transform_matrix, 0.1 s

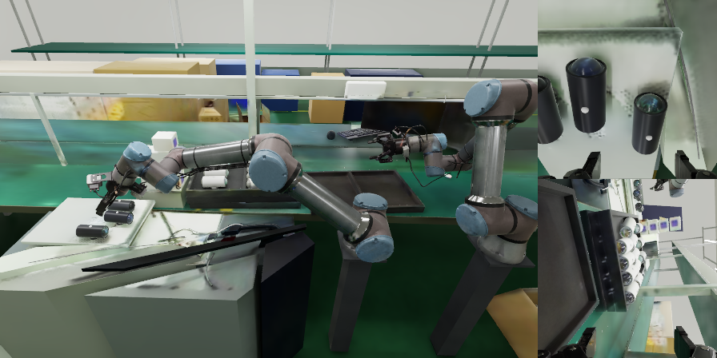R 425 170 167, 19 95 -26, 13 23 96, 75. L -28 1251 128, 1 63 -78, -100 1 0, 70. Camera -861 599 796, 85 4 -53, 5 -100 0
right matrix: -0.972 0.135 0.190 0.425 0.217 0.233 0.948 0.170 0.084 0.963 -0.256 0.167; gripper: 0.075
left matrix: -0.008 -1.000 0.005 -0.028 -0.779 0.009 0.627 1.251 -0.627 0.001 -0.779 0.128; gripper: 0.070

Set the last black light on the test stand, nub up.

right matrix: -0.973 0.134 0.189 0.425 0.217 0.234 0.948 0.171 0.083 0.963 -0.257 0.167
left matrix: -0.006 -1.000 0.004 -0.002 -0.780 0.007 0.626 1.204 -0.626 0.000 -0.780 0.162
